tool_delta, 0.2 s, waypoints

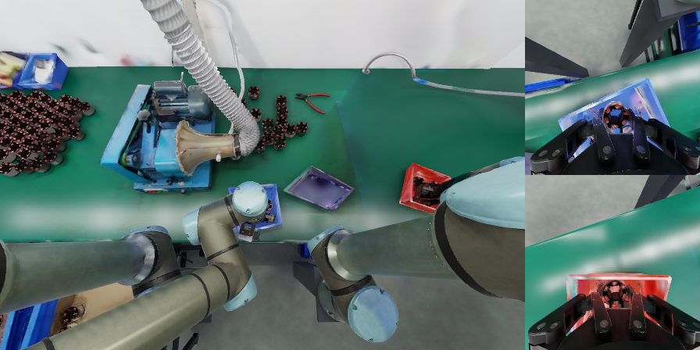R 594 755 159, 0 100 0, -94 0 34, 50. L -25 756 97, 0 100 0, -97 0 25, 50. Camera 788, 0 95 32, 100 0 0

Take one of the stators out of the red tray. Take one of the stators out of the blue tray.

R500500493500500500485 L500500490500500500485
